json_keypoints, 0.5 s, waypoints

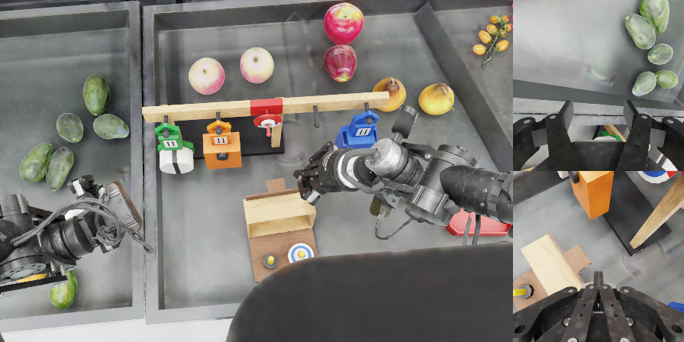R 407 -43 140, 24 45 -86, 89 -46 0, 0. L 353 334 143, 46 7 -89, 80 39 45, 65. Camera 101 48 1053, 33 0 -94, -1 -100 0
{"right": {"points": [378.8, -96.8, 244.0, 398.3, -38.5, 140.4, 416.0, -47.8, 140.5]}, "left": {"points": [297.8, 326.1, 249.1, 387.3, 350.7, 162.0, 318.8, 317.5, 123.8]}}

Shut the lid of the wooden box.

{"right": {"points": [373.7, -94.8, 218.9, 391.0, -35.9, 115.3, 409.0, -44.6, 115.2]}, "left": {"points": [271.1, 344.7, 238.6, 354.9, 372.8, 146.9, 276.3, 365.6, 113.0]}}
